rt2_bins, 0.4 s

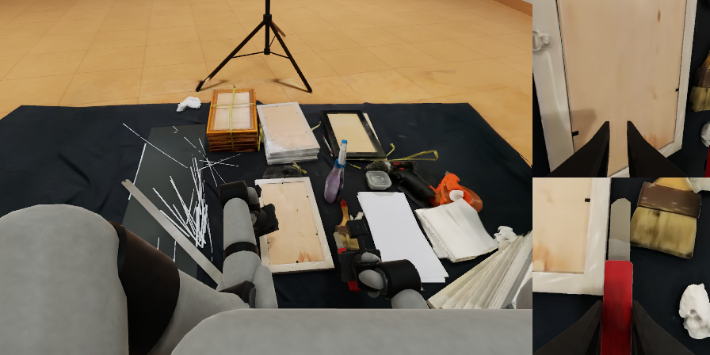R 406 -172 78, 56 8 -82, 14 -99 0, 23. L 517 27 69, 26 -51 -82, 6 -84 54, 14. Base. Camera 64 60 749, 70 -1 -71, 0 -100 1

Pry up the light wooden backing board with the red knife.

0 128 128 128 128 128 128 255 127 129 127 129 129 128 218 128 128 128
